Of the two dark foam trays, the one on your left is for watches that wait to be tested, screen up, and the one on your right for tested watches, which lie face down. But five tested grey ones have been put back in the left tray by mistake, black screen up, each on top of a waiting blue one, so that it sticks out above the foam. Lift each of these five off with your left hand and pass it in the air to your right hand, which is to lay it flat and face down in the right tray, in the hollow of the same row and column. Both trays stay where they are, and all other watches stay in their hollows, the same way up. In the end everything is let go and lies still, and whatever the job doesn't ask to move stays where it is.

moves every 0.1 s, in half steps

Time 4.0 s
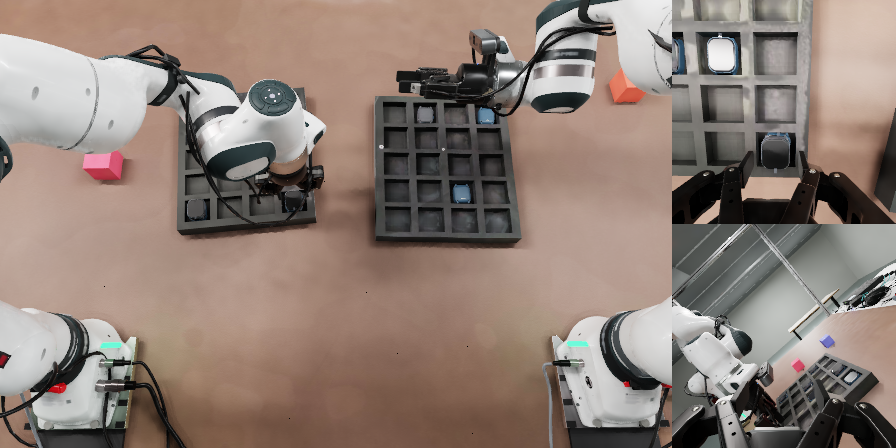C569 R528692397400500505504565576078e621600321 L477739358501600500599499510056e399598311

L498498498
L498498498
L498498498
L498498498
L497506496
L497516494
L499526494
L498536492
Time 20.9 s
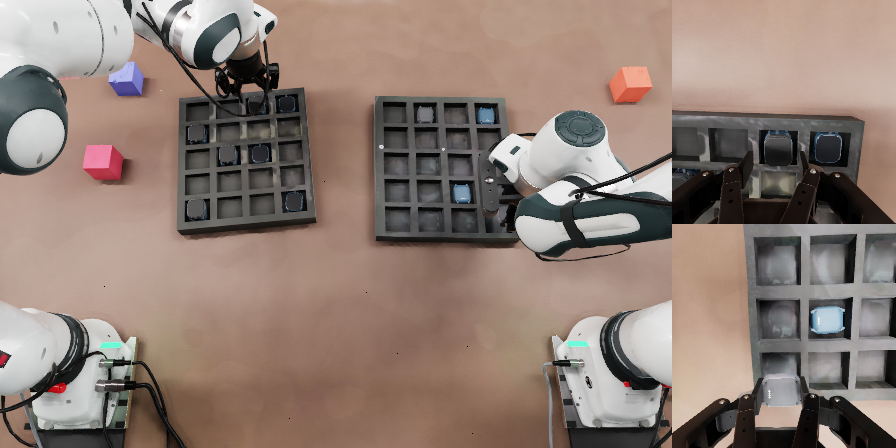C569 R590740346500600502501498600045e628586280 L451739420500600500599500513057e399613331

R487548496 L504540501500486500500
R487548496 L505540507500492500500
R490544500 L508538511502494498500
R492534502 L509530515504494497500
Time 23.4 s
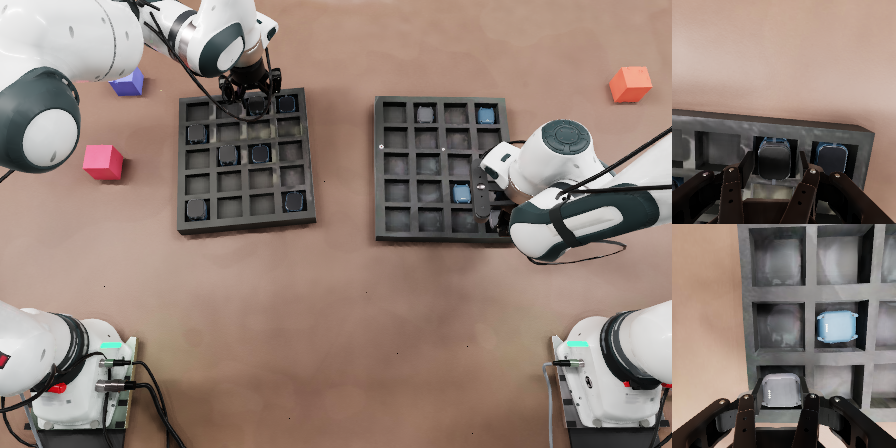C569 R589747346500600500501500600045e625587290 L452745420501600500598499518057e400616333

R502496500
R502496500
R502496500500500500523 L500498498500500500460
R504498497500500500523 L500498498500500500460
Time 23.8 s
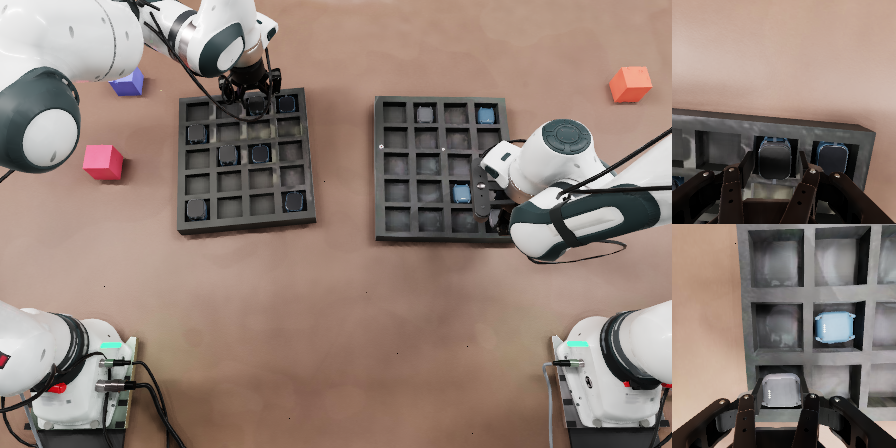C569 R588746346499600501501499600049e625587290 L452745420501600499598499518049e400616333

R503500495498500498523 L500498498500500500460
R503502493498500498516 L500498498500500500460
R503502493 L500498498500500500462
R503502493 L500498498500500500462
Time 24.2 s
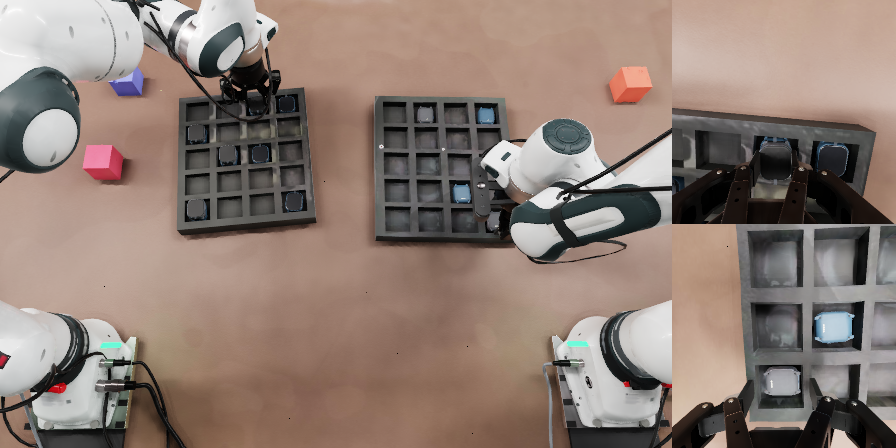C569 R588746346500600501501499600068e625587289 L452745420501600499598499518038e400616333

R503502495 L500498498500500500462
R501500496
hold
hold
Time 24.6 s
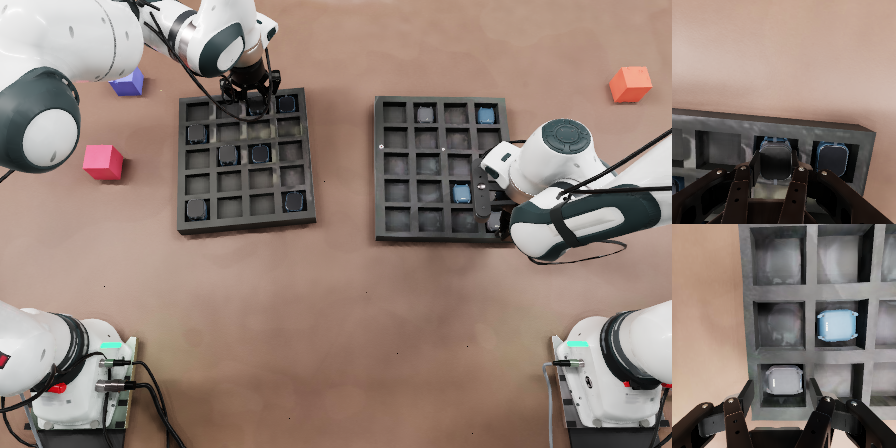C569 R589746345500600500501500600068e625587289 L452745420501600499598499518038e400616333

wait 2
R496482503 L500482498
R495466505 L500468498
R482434522498504511500 L501436494
R464408537496506519500 L502408489
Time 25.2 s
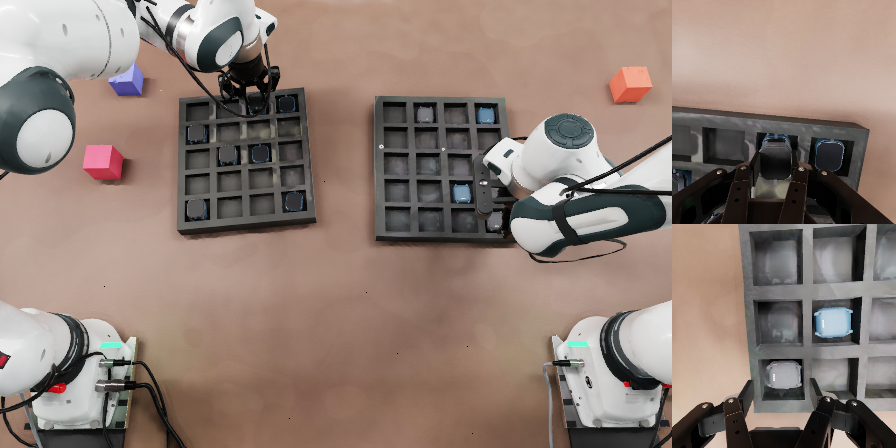C569 R589742346500600499503501600068e627586285 L452740420500600499598500518038e399614331

R441388562491510536500 L506384480497496482490
R422378582486514552500 L512368469491492465490
R410388591482520565500 L514374459486490450490
R405400598479522569500 L507386454483488442490
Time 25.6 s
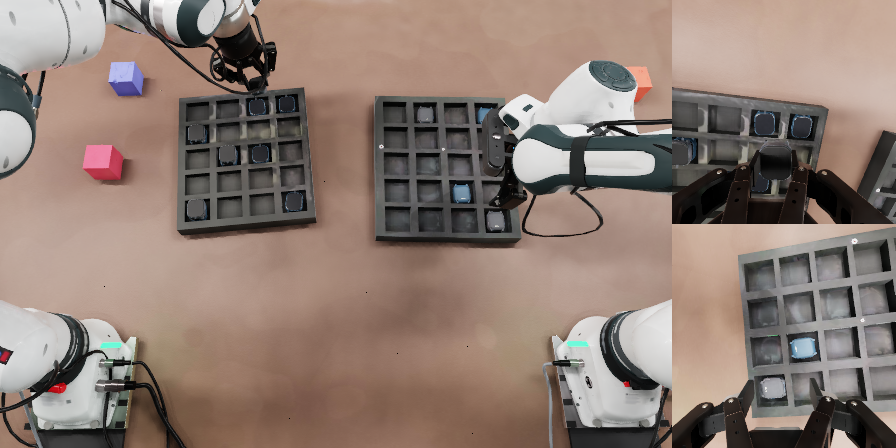C569 R579724356475597494511509599068e632585277 L457721417519598494595483524038e393605324

R403418598477524572500 L511406453482488438490
R401432601477524572500 L521420451484486436490
R400448603475524572500 L534434453483486434490
R399460607475526572500 L542442453483484434490
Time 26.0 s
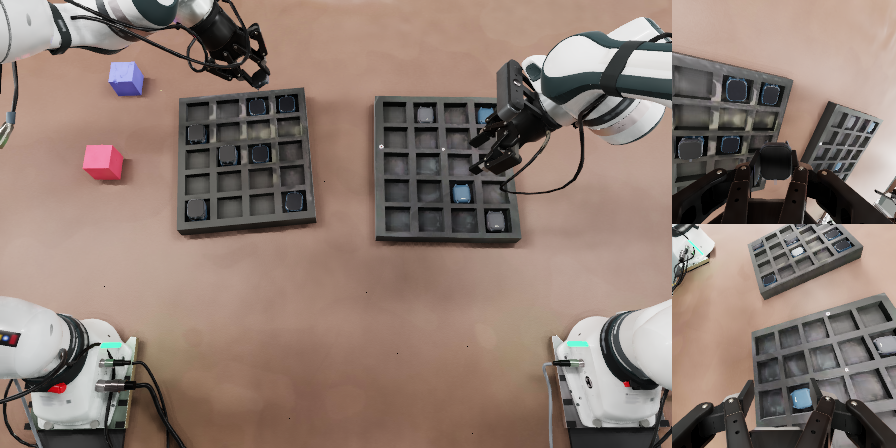C569 R567710364444582489516525596068e634585280 L461708411549586488584457533038e385599319

R397472612477526572500 L551450458484484436490
R400478615477528570500 L554454463484484436490
R398482617479528569500 L561462466482484436490
R397486620478530567500 L566466471482484436490
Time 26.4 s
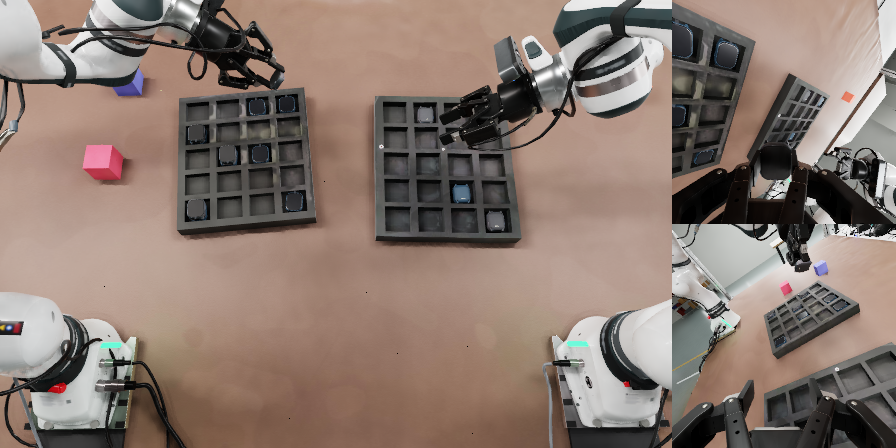C569 R548698375413548488514546588068e629588295 L473698404580558486557432547038e381598318

R393490619478530567500 L573474476482482436490
R389494619480530565500 L578482483481482434490
R375502614481530561500 L589492489481482434490
R362508610482530556500 L597498495479484435490
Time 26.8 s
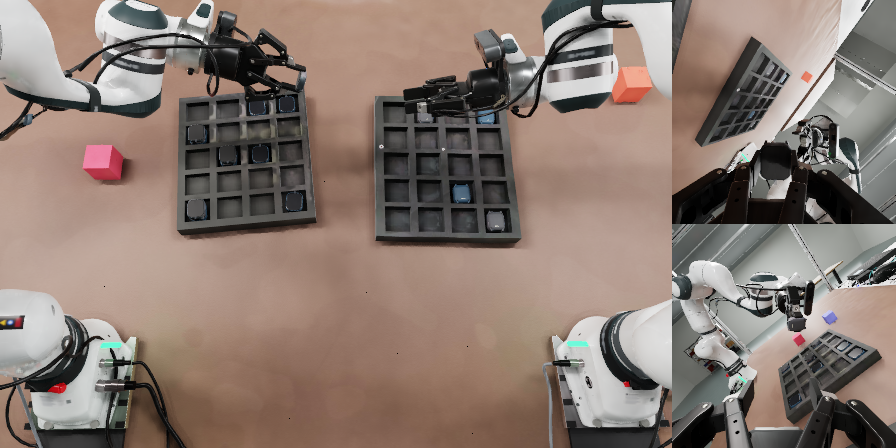C569 R529690386401514496506561579068e623594309 L487693398596526490527423557038e379600322

R364520598487524539500 L596504502483486442490
R370528586492518524500 L593506508484488450490
R390534574498512509500 L573506518489490465490
R405536565500512502500 L558504525494494479490
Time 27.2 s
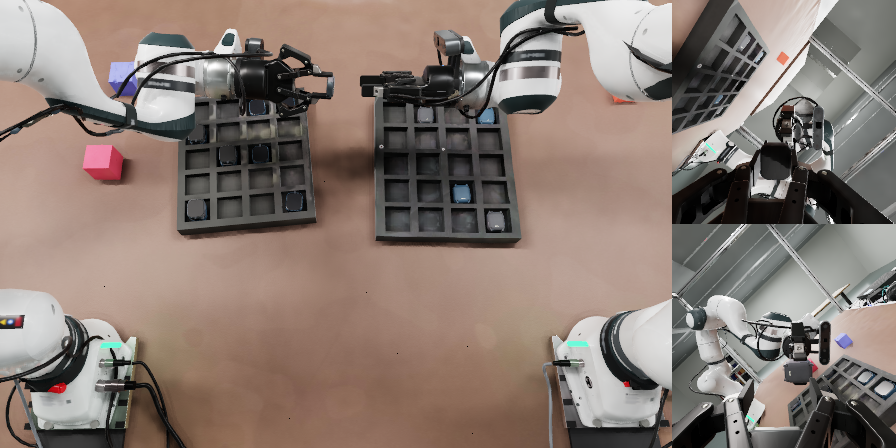C569 R509686391400498500498565576068e616600318 L500693395600503494506423564038e380608331

R432544560501512496500 L534504528496496491490
R454550556501512494500 L519502525499496494490
R475554552499512494500 L510504520
R492556553497514494500 L505508517
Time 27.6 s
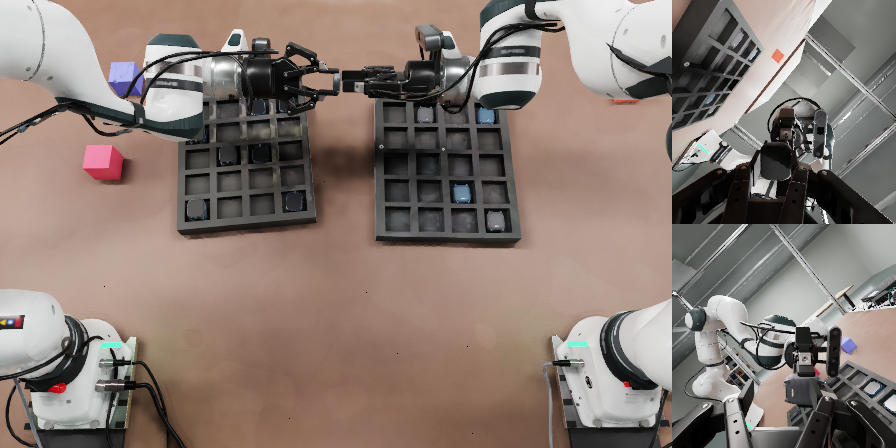C569 R502685393400497499498564577068e613602320 L502692397600500494504423564038e380610333

R493556548497514494500 L509508513
R495556546497514494500 L509508513
R495556546497512494500 L508508511
R494556544497512494500 L508508511
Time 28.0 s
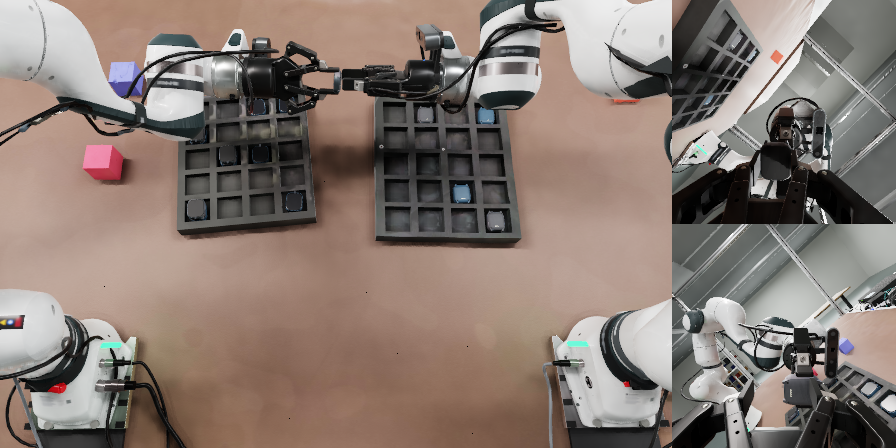C569 R502686395400498501500564577068e613603321 L502693398600500495503423564038e380611334

R493552536499510494500 L507506507
R493544526499506496500 L506502501
R494532513 L506496497
R499520506
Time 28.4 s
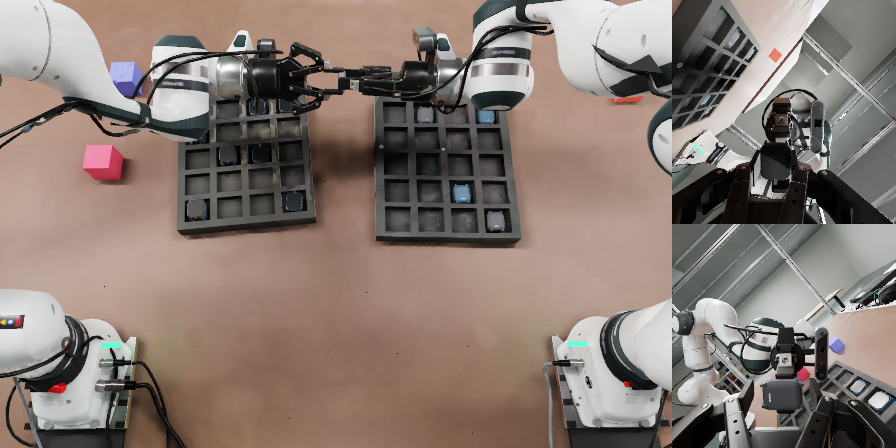C569 R500691398400499504503565576068e611605324 L505693398600498495502424565038e380613335

R505512503 L491502504
R508504500 L489504504
R508498498 L490504502
R508496498 L491502498
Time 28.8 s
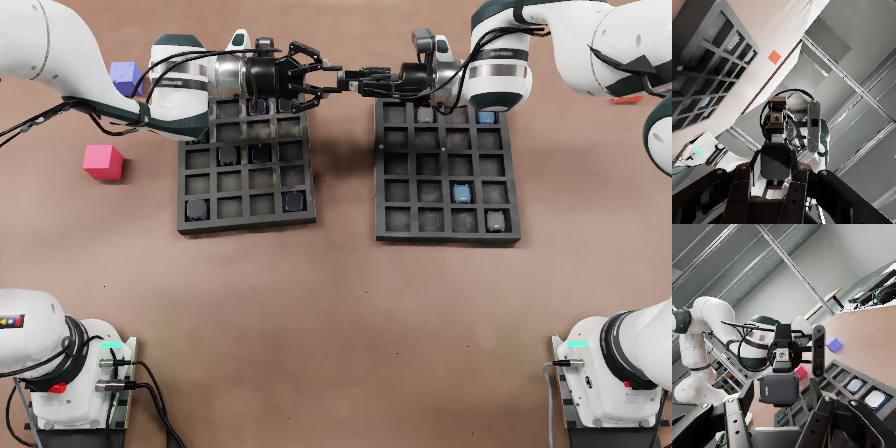C569 R500693399400500505503565576068e610606324 L504693399600498496501424564038e380613335

R508496498 L495502495
R506496497 L497502494
R505496495 L497502493
R503496495 L497502493
R503496493 L497502493
R503496493 L497500494
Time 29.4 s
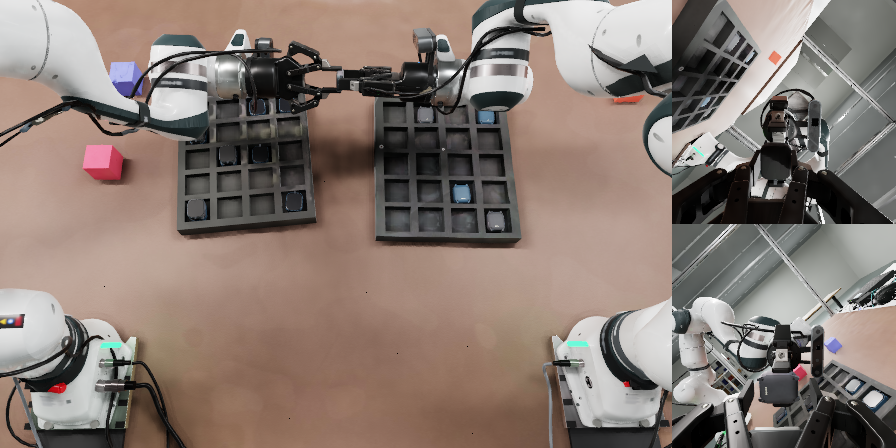C569 R501693399400500505504565576068e611606324 L504693399600498496501424565038e379612335

R503496493 L497500494
R503496493 L497498496
R503498493 L497498496
R503498495 L497498496
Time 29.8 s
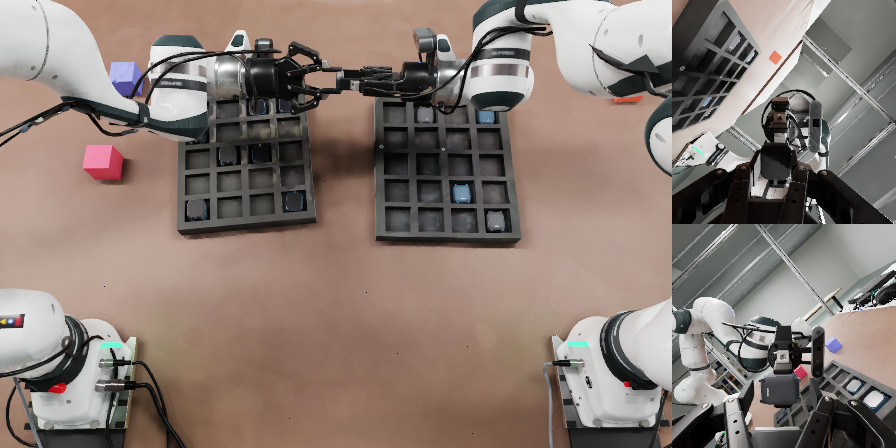C569 R501692399400500505504564576068e611606324 L503693399600499496502424565038e379612335

R503500495
hold
hold
hold
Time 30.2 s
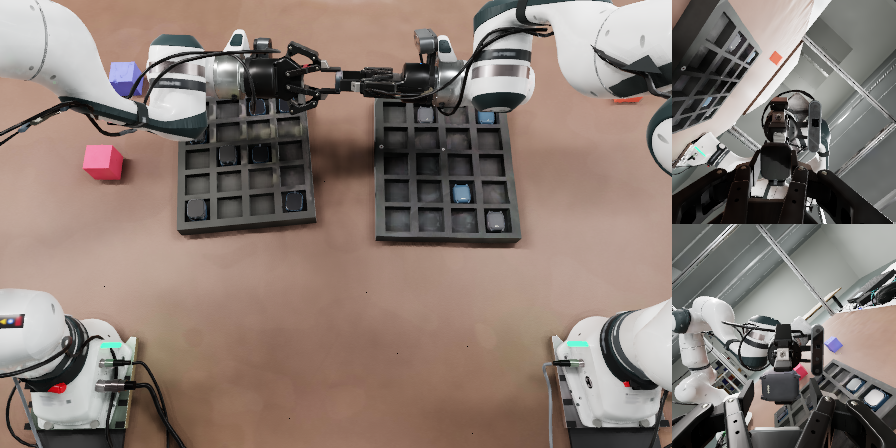C569 R501692398400500505504565576068e611605324 L503693398600499496502423564038e379612335

hold
hold
R498498500
R496498501
R496498499
R494498499
R496498499
R496498499
R494498499
R494498499
R496498499
R496498499
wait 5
R500500502500500500460
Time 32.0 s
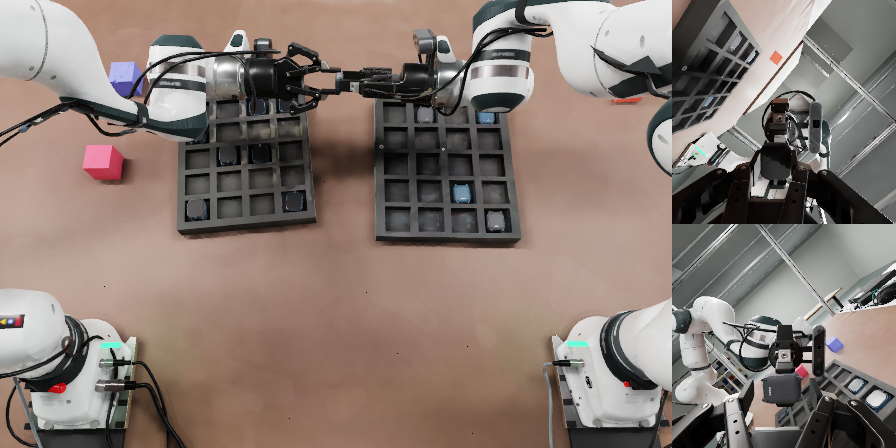C569 R501692398400500505503565576067e611605323 L503693398600499496502423564038e380612335

R500500502500500500460
R500500502500500500460
R500500502500500500460
R500500502500500500460
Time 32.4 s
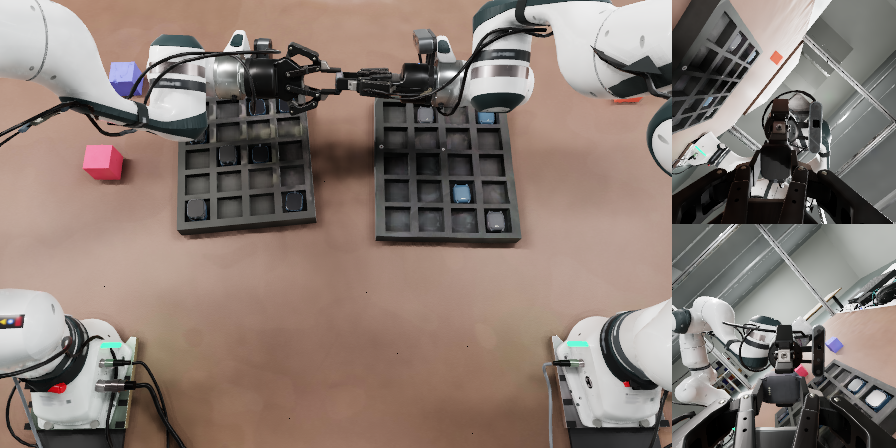C569 R501692398400500505503565576045e611605323 L503693398600499496502423564038e380612335

R500500502500500500460
R500500502500500500460 L500500502500500500519
L500500502500500500519
L500500502500500500519
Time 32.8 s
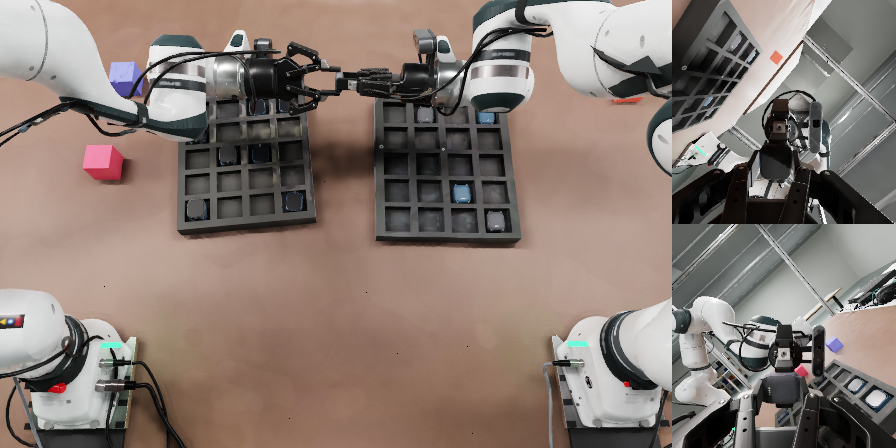C569 R501692398400500505504565576045e611605323 L503693398600499495502424564048e380612335

L498500502500500500515
R517502503 L482500503
R533502502 L466502503
R568510505504496489490 L435508500504502509500
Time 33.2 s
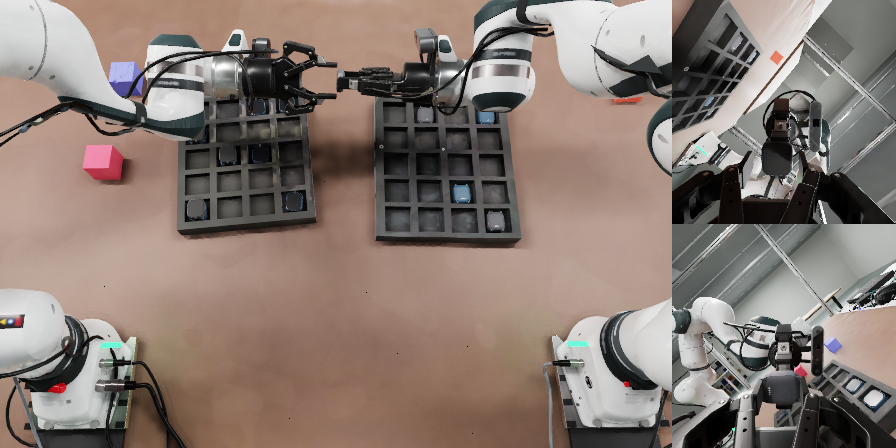C569 R502692399400500506504564576045e611605323 L501694399600500495503423564057e379611334

R598518503506492478490 L407512496506506519500
R626528500512482459490 L384520488512510540500
R638534500516476444490 L371524478519514555500
R635540502517474431490 L374528469524516569500
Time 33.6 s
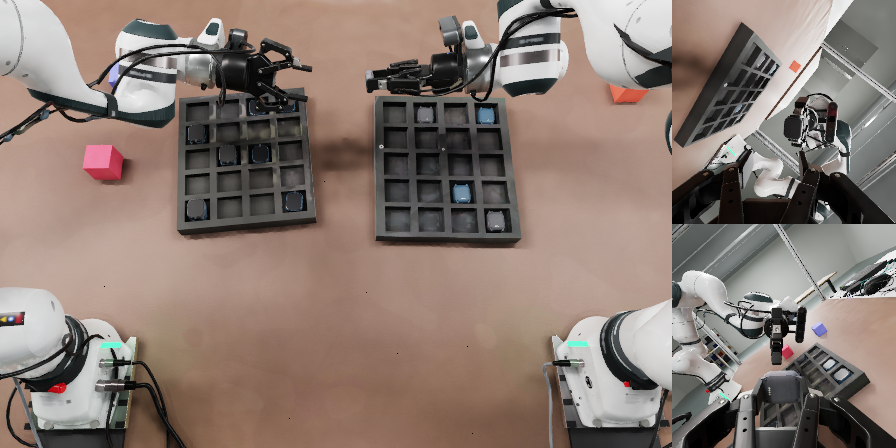C569 R519698402402519499510556582045e616602321 L486699399598518487522422559057e377607330

R623540505518474425490 L384532468527514576500
R609546507519472421490 L395538465530514580500
R600550513521472421490 L403544464530516580500
R594556521521472421490 L410548465529516578500
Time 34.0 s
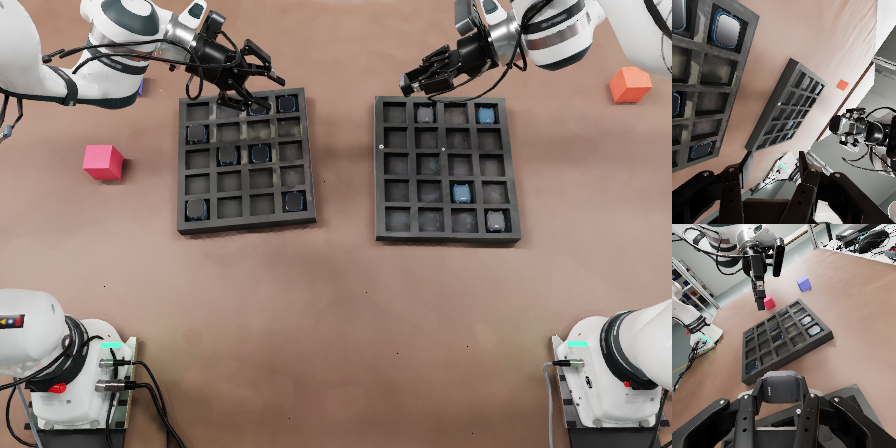C569 R536704403417555490515540590045e619598316 L470704396581557482558431544057e379597318

R588562526523474420490 L412552468529518576500
R589566528523474420490 L413556470531518575500
R589568530523474420490 L415558470531518574500
R592570533523474420490 L415562470530518572500
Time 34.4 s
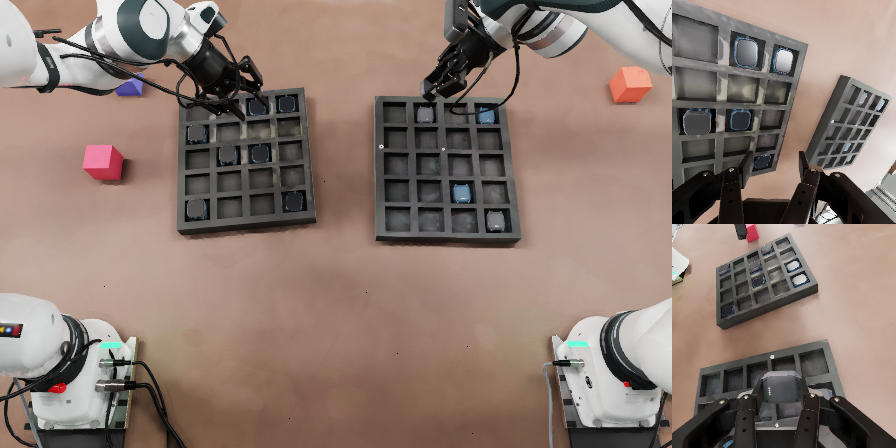C569 R549712405447584488513522597045e617597314 L457713393549586485586457528057e382594310

R595576539523476420490 L414564468530520572500
R598590544524476422490 L412574468530520570500
R599606550524476424490 L414584468529520566500
R589616548518482437490 L426590467522516549500
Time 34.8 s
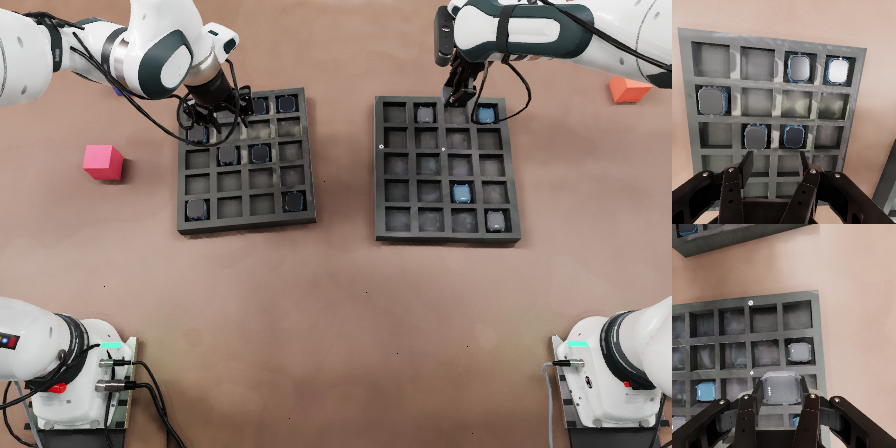C569 R563723409482598495505506600045e612599315 L443725390511599495598490515057e386593308

R576618546515488452490 L441596469514512532500
R556600538510494468490 L463584479509508515500
R541580533506498478490 L481576487505506503500
R527548525503500485490 L497552494
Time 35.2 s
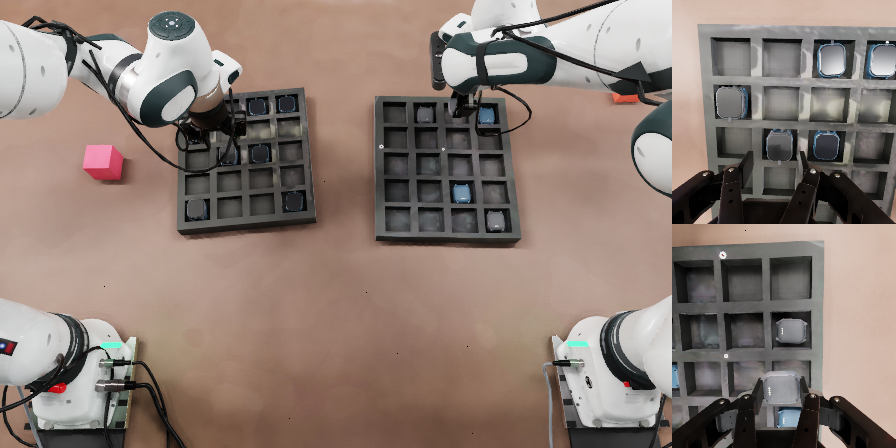C569 R570738411495600498501502600045e607604319 L436735387500600499599500512057e387594310

R519524523504500489490 L504532497
R514510522504500491490 L508516498
R516506519502500491490 L510508498
R515506515502500491490 L510506498
